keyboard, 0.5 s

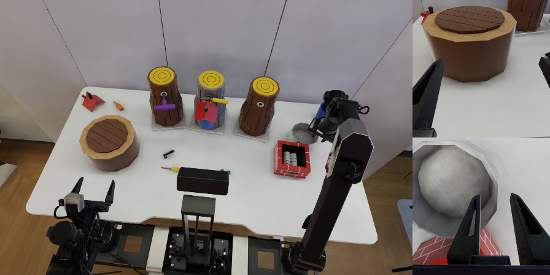R 454 798 533, 16 96 22, 80 1 -60, 31. L -323 742 314, 8 1 100, 100 -1 -8, 96. Camera 865, 2 83 55, 100 -3 0

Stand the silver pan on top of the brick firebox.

R> d2 f13 w3 x31
